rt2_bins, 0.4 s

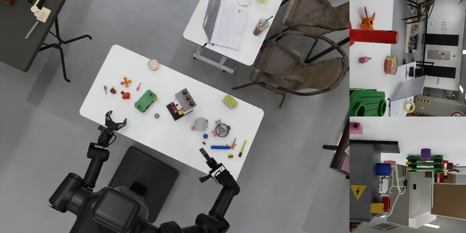R 418 -269 112, 45 89 -4, -1 5 100, 57. L 396 320 79, 100 -2 -9, -1 -100 7, 107. Camera 423 -72 1383, 9 4 -100, 45 -89 0

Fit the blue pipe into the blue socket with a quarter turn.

0 132 121 127 101 98 149 131 128 128 128 128 128 128 0
